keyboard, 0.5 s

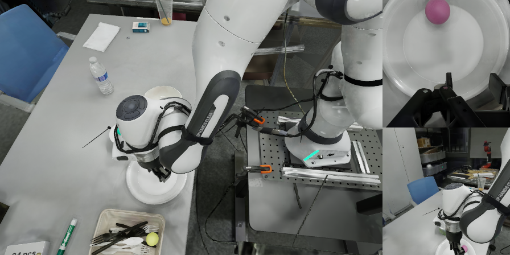R -118 723 247, 2 100 -8, 76 -7 -64, 52. Camera 776, 0 86 51, 100 0 0

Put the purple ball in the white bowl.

> d8 f2 w41 i2
